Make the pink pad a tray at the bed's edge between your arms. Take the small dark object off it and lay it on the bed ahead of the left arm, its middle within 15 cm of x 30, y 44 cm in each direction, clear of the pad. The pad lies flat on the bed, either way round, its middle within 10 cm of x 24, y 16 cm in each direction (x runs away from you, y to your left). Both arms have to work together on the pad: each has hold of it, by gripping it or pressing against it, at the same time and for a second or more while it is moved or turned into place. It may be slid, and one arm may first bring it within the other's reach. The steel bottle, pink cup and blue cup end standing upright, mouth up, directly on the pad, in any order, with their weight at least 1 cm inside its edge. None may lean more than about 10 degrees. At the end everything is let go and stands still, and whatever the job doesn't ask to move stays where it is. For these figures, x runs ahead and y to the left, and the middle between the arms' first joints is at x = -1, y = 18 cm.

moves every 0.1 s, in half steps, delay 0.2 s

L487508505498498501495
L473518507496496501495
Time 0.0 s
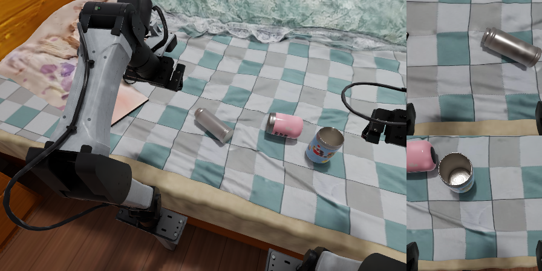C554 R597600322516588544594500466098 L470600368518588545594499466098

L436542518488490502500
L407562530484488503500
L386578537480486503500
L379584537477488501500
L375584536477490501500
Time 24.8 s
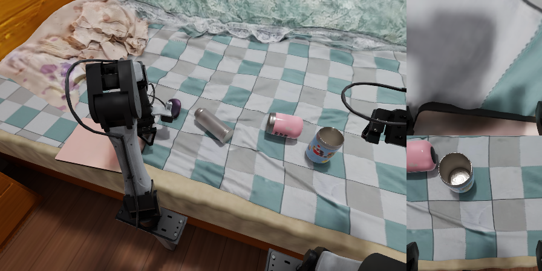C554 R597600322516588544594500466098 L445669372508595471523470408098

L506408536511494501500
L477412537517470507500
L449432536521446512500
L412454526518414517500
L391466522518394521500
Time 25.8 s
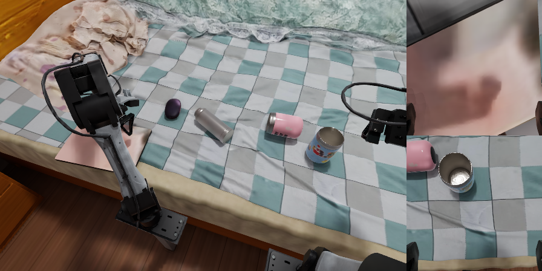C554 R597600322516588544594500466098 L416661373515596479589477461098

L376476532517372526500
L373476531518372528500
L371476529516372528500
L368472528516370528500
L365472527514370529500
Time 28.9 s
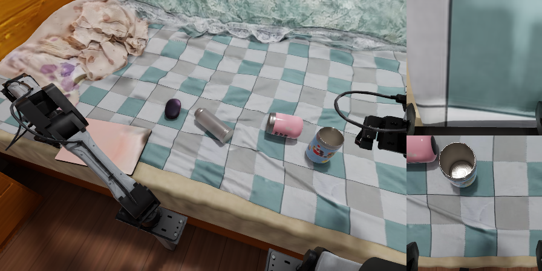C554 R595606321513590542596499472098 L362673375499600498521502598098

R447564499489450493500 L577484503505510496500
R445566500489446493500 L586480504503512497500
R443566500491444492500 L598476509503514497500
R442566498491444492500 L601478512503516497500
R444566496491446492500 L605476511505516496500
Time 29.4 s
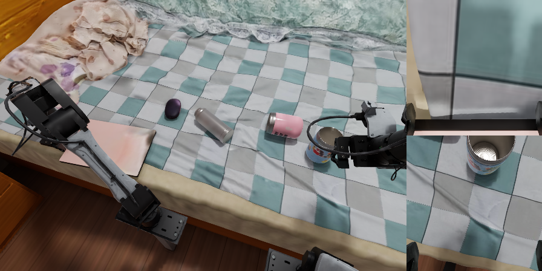C554 R586620321505593537600494500098 L370673372500600499520501598098

R444566496491446492500 L604472509506514498500
R446568497489446493500 L608466507505514496500
R446568495489446491500 L610470507508514497500
R448570497489446491500 L609466505508512499500
R449574494487446492500 L611462502510512499500
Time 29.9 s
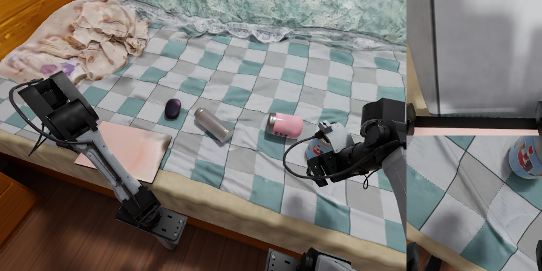C554 R575634320497595530594492533098 L386672369501600496525503597098

R468552494489462493500 L584462510510510499500
R468550494489462493500 L579458509512508498500
R463556498491458492500 L583462508513506500500
R469552496489466493500 L573466509515506499500
R467556490487464494500 L577472510515506499500
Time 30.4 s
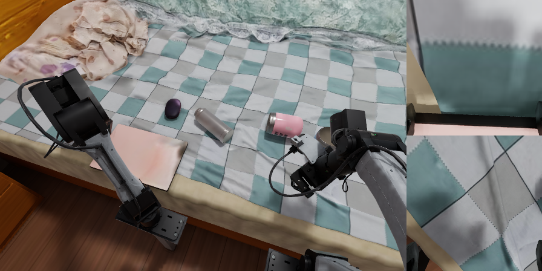C554 R567645320493597523580492559098 L401672365502600494529505596098

R465558495489460491500 L583474508515506501500
R470552493489466493500 L575472508515506499500
R469554489489464493500 L582472506514504497500
R466558493489460493500 L587472500514502497500
R471552491490468495500 L575472504514502497500
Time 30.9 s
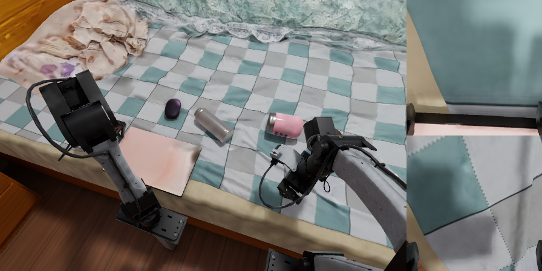C554 R560656319492599515565494576098 L413672362501600494531506595098

R473552488489468493500 L581476502513502495500
R470552491491466492500 L585476501515502495500
R476546491492472494500 L575476502515502495500
R481544487490474495500 L582480499514502493500
R482542489492474494500 L588480498515500495500
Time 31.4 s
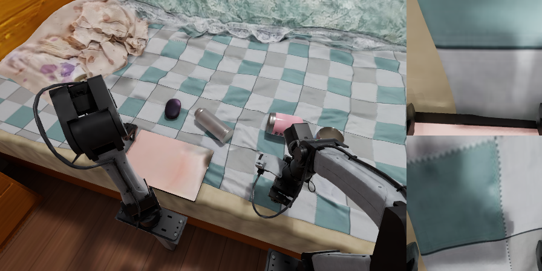C554 R554665319492599509548496588098 L425672358501600493531506595098

R484538491492478496500 L578478501514500493500
R487536487492482496500 L583478497512500492500
R489536491494484496500 L588476493512498492500
R490532491495486498500 L579474496512500492500
R494530489495490498500 L582478493512498492500
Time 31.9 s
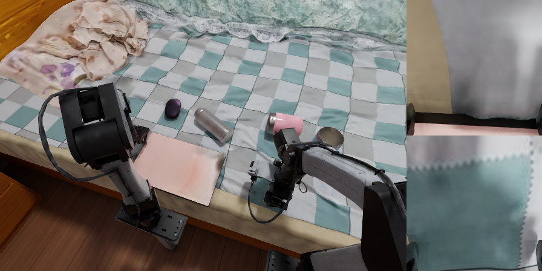C554 R551672319493600505537498593098 L436672355500600494532506595098

R495530487495492498500 L590480491514498491500
R497526486495492498500 L578480494513498489500
R497526486494494496500 L585482490511498488500
R497526486494494496500 L595482487510498486500
R497520486494494496500 L585480488510502486500
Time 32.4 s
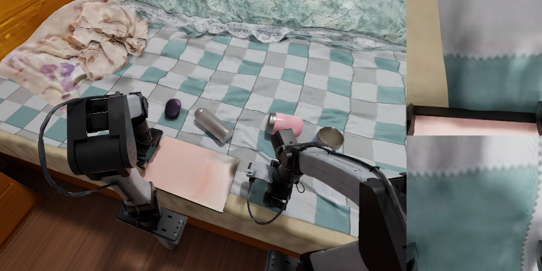C554 R550673319493600505534498594098 L448671352499600494530506595098

R497520486494496496500 L586482486509500484500
R498518488494496496500 L586480486508500487500
R498514488495496498500 L581482485508502487500
R498512488495496498500 L575482485508500487500
R498510488495496498500 L569482485508500487500
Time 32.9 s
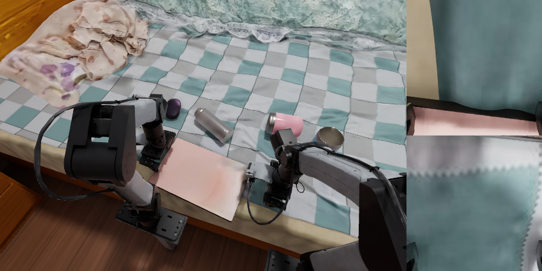C554 R550673319493600505533498594098 L460671349499600495531505595098

R498508488495496498500 L567482486507502485500
R498506488495496498500 L561486488507502485500
R498504488495496498500 L554486490506502485500
R498506488495496498500 L538488493506504485500
R499508490495496498500 L527488499506504485500
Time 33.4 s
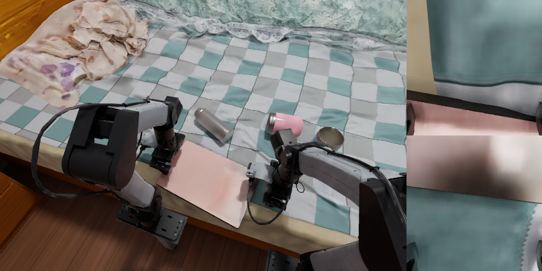C554 R550673319493600505533498594098 L468671347498600495529506595098

R497508491495496498500 L520488502506506485500
R497508491495496498500 L514488504507506485500
R497508491495496498500 L512492504507506485500
R499506490495496498500 L510490505506508487500
R499506490495496498500 L508488504507508489500
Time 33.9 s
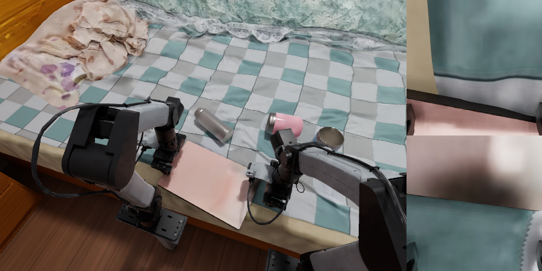C554 R550673319493600505533498594098 L468671347500600494529506596098

R497506491495496498500 L510488503508506491500
R497504491495496498500 L510484505508506493500
R499502490495496498500 L510480505508506493500
R497502491495496498500 L510476505508506493500
R500500500500500500500 L500500500500500500500
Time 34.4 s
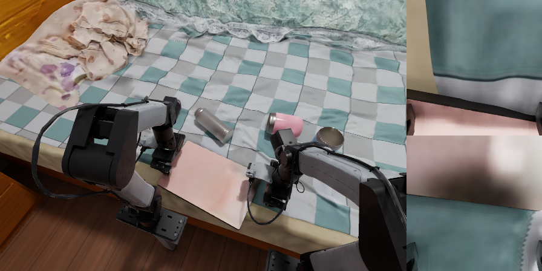C554 R550673319493600505533498594098 L468671346502600493529506596098

L500500500500500500500
hold
L503494503
L503492503
L503490503
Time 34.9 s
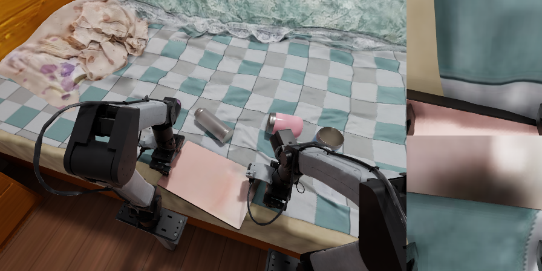C554 R550673318493600504533498594098 L468671346501600490528509595098

L503488503
L503488503
L506488504506502498500
L506488506508502497500
L506488506508502497500
L506488506508502497500
L506488506508502497500
L506488504506502498500
L506492504
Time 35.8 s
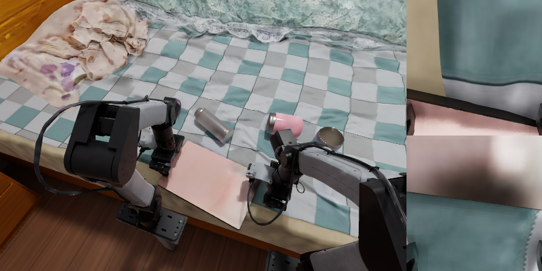C554 R550673318493600504533498594098 L467671345501599490528509596098

L503496503
L504496505
L503498503
L503498503
L503498503
L501498504
L501498504
L501498504
L501498504
L501498504
L501498504
L501498504
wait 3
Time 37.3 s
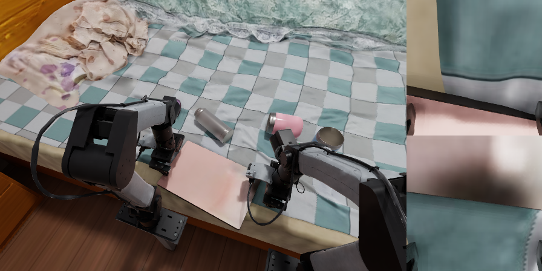C554 R550673318493600504533499594098 L468670346502600492528507596098

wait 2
R499494498 L495500504502506499500
R497488497 L491500505503510497500
R484488491500510500500 L481500513507522496500
R468488488502518499500 L470498519510530492500
R459490484502526499500 L472504518510532492500
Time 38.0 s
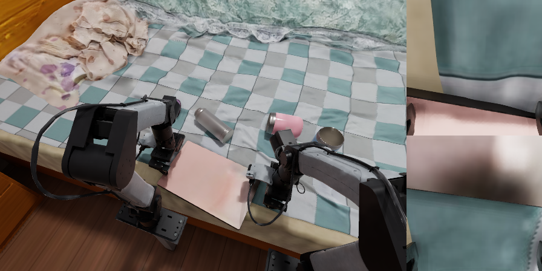C554 R550673317494600502534500594098 L467670346502600492533506594098

R459494478502530499500 L480510515511530494500
R472504480499528498500 L491518505505522496500
R483510487499522498500 L496526493499512498500
R492510494501516497500 L497528484496504499500
R496512499502510499500 L495530479494500500500
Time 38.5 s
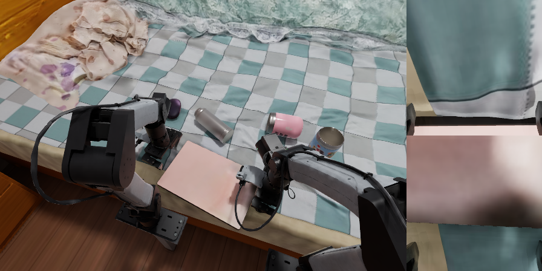C554 R542672314494600502543501590098 L464670351505600500547498588098

R499510498502506499500 L495528479491500499500
R501508497 L495524479491500499500
R501508496 L495522480491498499500
R501508496 L495522480492498501500
R501508496 L495522480492498501500
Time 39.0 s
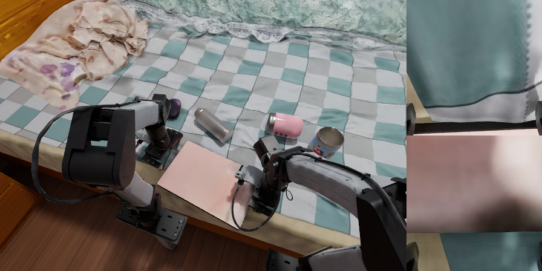C554 R541673314494600503548500588098 L464671351505600501549497587098

R502508495 L493522479492498501500
R502508493 L494516483494498500500
R502508493 L497508491
R502508493 L498506494
R502508493 L498506494
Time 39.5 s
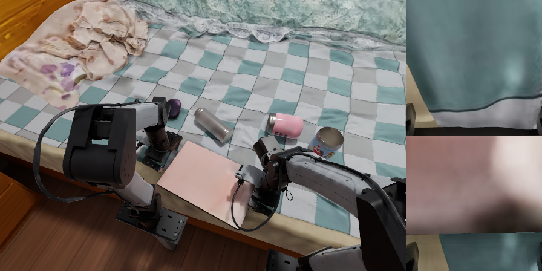C554 R541673314494600504548499588098 L464673349505600498548499588098

R501506496 L500504494
R499504496 L504502492
R492502503 L515500489499498503500
R484500510 L526498485
R477500514 L536496481499498504500
R471496520 L538494481
R475496521 L538494481501494504500
R478494522 L543494477
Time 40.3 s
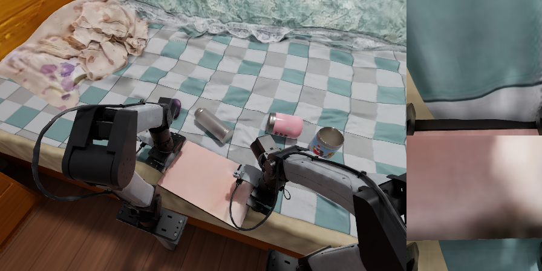C554 R540673315496600504548498588098 L467673349503600498549500587098

R486494522500496506500 L552494474497494492500
R493494523502494506500 L562496470495494485500
R502494525503494508500 L569498468493492479500
R506494523503492509500 L576498463489492474500
R510494522503492509500 L582500461488490472500
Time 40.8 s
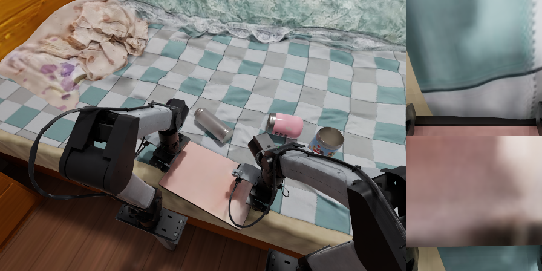C554 R542673316499600502548499588098 L469671349491599504547501588098

R510492522503490509500 L584500461486490471500
R509492520503490509500 L585500458485490469500
R511492520503490509500 L589502457483490468500
R511492520503492509500 L589502457483490468500
R508492518504492511500 L589502457483490468500
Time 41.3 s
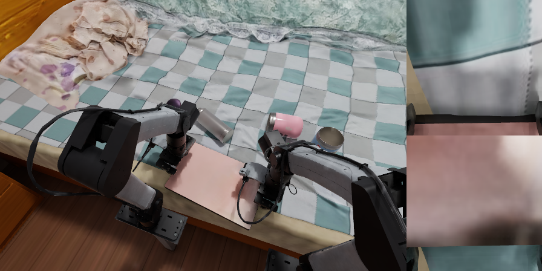C554 R547673317499600501545499589098 L473671347489599506545500589098

R508492518506492511500 L589502457481490469500
R508492518506492511500 L591502458481490469500
R510492518506492511500 L593502458479490469500
R511492515504492511500 L594502460481490469500
R510492516504492511500 L594500460481490469500
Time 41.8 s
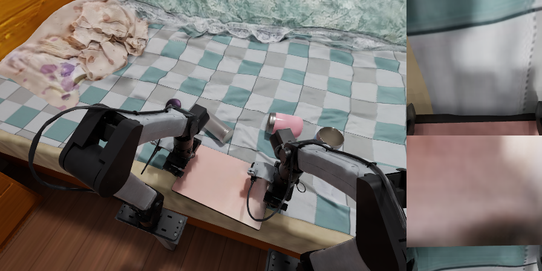C554 R554673318500600500542500591098 L478671345489599506542499591098

R510492516505492513500 L594500460481490469500
R510492516506492513500 L594500460481490469500
R510492516506490513500 L595500461481490469500
R508492516505490513500 L593498462481490470500
R506492517505490513500 L593498462481490470500
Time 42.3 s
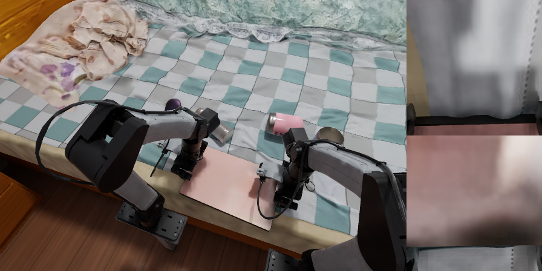C554 R560673318500600500539500592098 L484671343489599506539499592098

R499492517506492513500 L585496465481490470500
R491492518506492513500 L580496468481492470500
R485492518505494513500 L573496471483492470500
R481492517505494513500 L571496474483494470500
R479492518505496513500 L569496472484494472500
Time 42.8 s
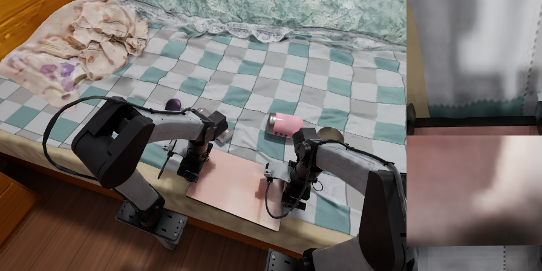C554 R565673318500600500537500593098 L488672341489599505537500593098

R479492518505496513500 L567496473484494472500
R479492518505496513500 L568496475483494470500
R479492518505496513500 L568496475483494470500
R479492518505496513500 L567496473483494470500
R479492518505496513500 L567496473483494470500
R489488512505496513500 L562494477483494470500
R501484508505496513500 L554494479484494472500
R513466502506496513500 L534490488484496472500
R525448500507496508500 L509486497485496474500
R534422507513504506500 L489474506488500479500
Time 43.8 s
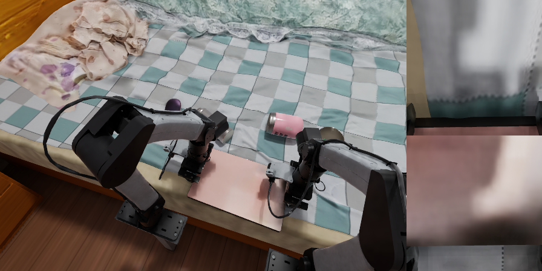C554 R566673318498600499536501593098 L489672340491600503535500594098

R544408519518512504500 L474460515497502484500
R565398531526536508500 L479440518503512490500
R583394539534558512500 L496422525509518490500
R593394551539576516500 L536418543521546487500
R591396556541588522500 L560424553533568485500
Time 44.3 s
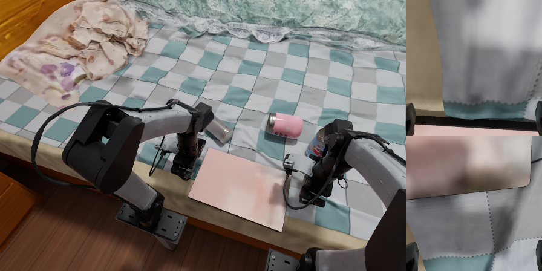C554 R575659318492599506548499587098 L485667341499600494534505594098

R574404568543594526500 L583432556537592485500
R561410579543598528500 L595434554542606486500
R543420595543602528500 L601434561545614485500
R533426603540606531500 L600440559545616489500
R523446587534594531500 L601446554545618491500
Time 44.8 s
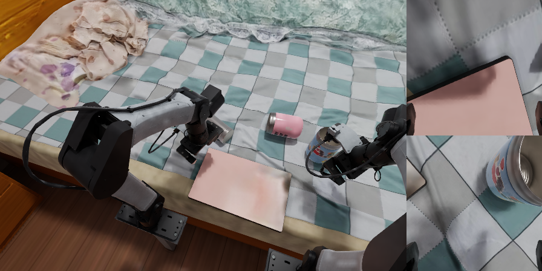C554 R592643332493592538588488546098 L498655350512599511571484568098

R516466573527580529500 L604450551545620491500
R514496542513558521500 L607452548545622489500
R513520519503538514500 L609456547545624489500
R509528501499524509500 L612460544545626489500
R506532494495514504500 L612462542547626488500
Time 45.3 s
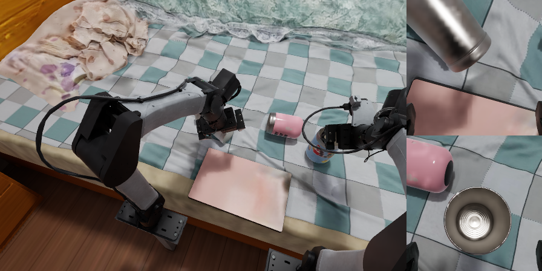C554 R596635348503581558600497499098 L517647362533592522594467500098

R504522494494510502500 L613464542548626486500
R505514496496506499500 L613466542549626483500
R506512498497506499500 L612470542550626481500
R506510498497506499500 L608472544550626479500
R505510496497506499500 L603476541548624479500
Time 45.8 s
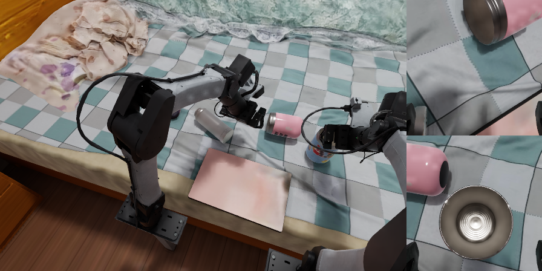C554 R596637349504582558600500493098 L537644371552584511563471428098

R505512496497504499500 L603476541549624477500
R503510497 L590484535545608476500
R501506497 L577490529540592476500
L551500514529564480500
L534508505519540483500
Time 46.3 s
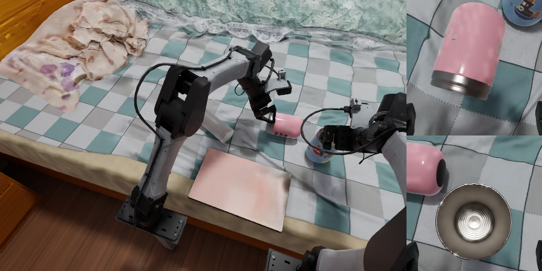C554 R597639348505582557600500491098 L555645381559580489497489401098

L520508495509524489500
L516504497506514492500
L514502497502508493500
L514500497500506494500
L511500494498504494500
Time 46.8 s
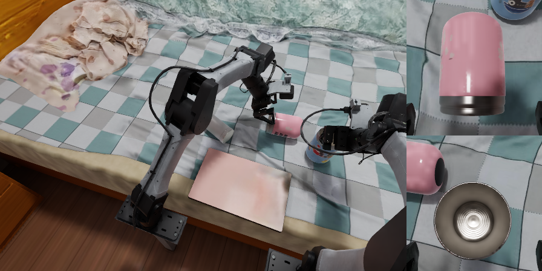C554 R597639348506582557600500490098 L559647382561578484475499403098

L511500496499504496500
L511500494
L509502495
L509500495
L509496495
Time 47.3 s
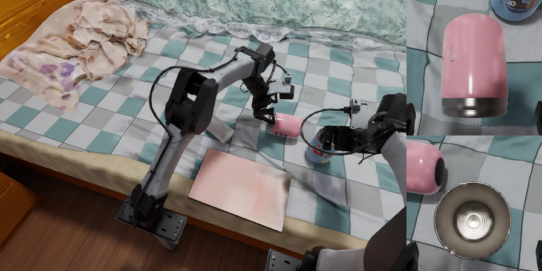C554 R597639348506582557600500490098 L559648382561577484474500403098

L508494497
L506494498
L504494501
L502496499
hold
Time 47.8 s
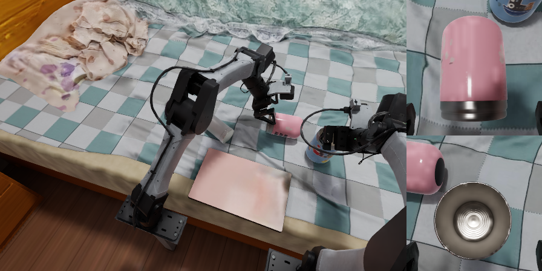C554 R597639348506582557600500490098 L560648382562577483474499404098

hold
hold
R495512504
R491528505499500498500
R492552513
R498568518
